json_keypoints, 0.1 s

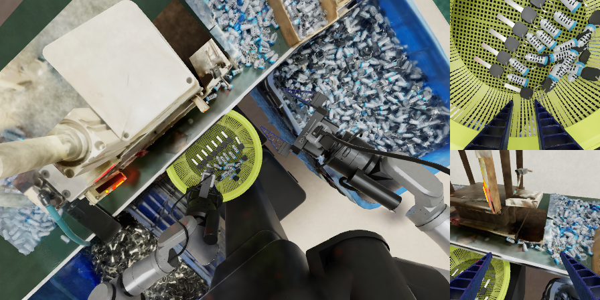R 240 -324 160, 92 25 -29, 27 -96 2, 103. L 169 -7 -80, 15 -22 -96, -84 -55 0, 33. Camera 324 -236 756, -13 12 -99, -68 -73 0
{"right": {"points": [128.6, -354.2, 194.8, 223.0, -264.6, 159.2, 256.1, -383.4, 161.7]}, "left": {"points": [151.7, 19.4, 35.4, 147.2, -21.9, -80.3, 191.6, 7.1, -80.2]}}

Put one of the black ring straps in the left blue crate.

{"left": {"points": [149.7, 18.9, 29.7, 145.1, -22.5, -85.9, 189.7, 6.0, -85.8]}}
